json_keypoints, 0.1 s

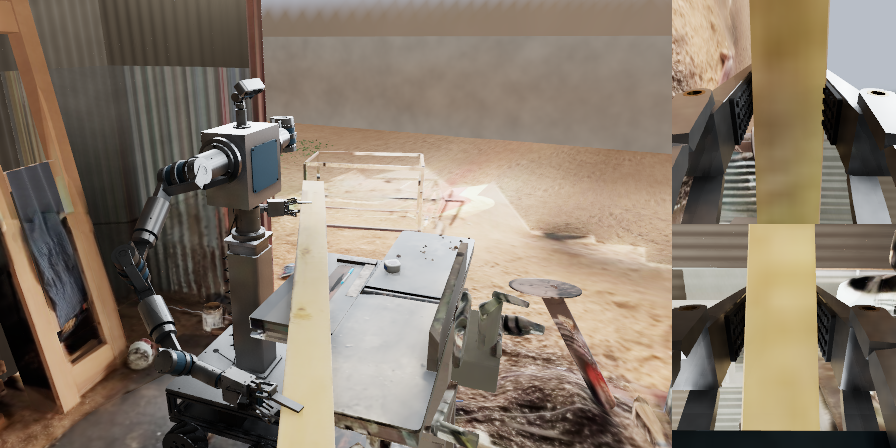R 575 -804 22, 98 -19 -3, -3 0 -100, 35. L 1 620 35, 82 57 -3, 4 0 100, 34. Camera 992 -1672 847, -32 88 -34, 94 34 0
{"right": {"points": [456.9, -781.7, 24.8, 575.5, -804.1, 49.0, 573.9, -804.2, -5.9]}, "left": {"points": [-97.7, 550.9, 38.8, 1.6, 619.7, 62.1, -0.4, 619.5, 7.7]}}

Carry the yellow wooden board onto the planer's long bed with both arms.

{"right": {"points": [457.6, -781.9, 50.6, 575.6, -803.2, 61.9, 575.8, -803.2, 41.9]}, "left": {"points": [-97.9, 551.3, 64.0, 0.9, 619.6, 72.3, 0.6, 619.5, 52.4]}}
